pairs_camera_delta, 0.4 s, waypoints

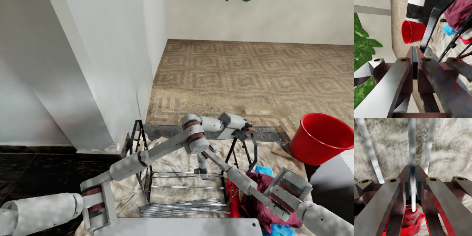R 171 359 1039, 19 56 81, 0 -82 57, 8. L 283 46 639, 79 11 60, -47 75 48, 0. Base. Camera 1045, 0 -71 -71

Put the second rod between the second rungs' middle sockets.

R: position x=+8 y=-6 z=-6 rotation rx=+1.5 ry=+1.0 rz=-0.9 grip=-8 | L: position x=-1 y=+3 z=+3 rotation rx=-0.5 ry=-1.0 rz=+1.2 | base forward=+0 left=+0 turn_left=+0.0
